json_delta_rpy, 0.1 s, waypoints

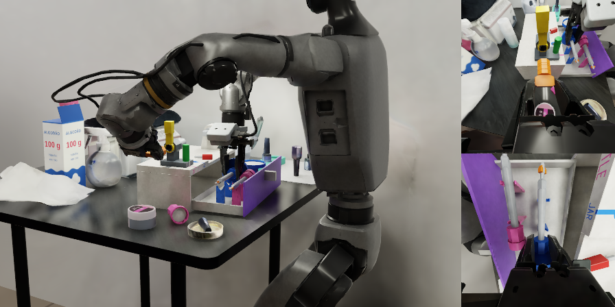R 218 17 59, -3 8 -100, 99 13 -1, 22. L 288 202 126, 19 -79 -58, -98 -17 -8, 28. Camera -322 1008 340, 47 -86 -21, -88 -48 1

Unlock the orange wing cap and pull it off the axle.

{"right": {"position": {"x": 3.1, "y": 1.3, "z": -12.9}, "rotation": {"roll": 0.0, "pitch": 0.2, "yaw": 0.1}, "grip": 0.14}, "left": {"position": {"x": -0.2, "y": 0.1, "z": 0.1}, "rotation": {"roll": 0.3, "pitch": -0.4, "yaw": 0.1}, "grip": 0.00}}
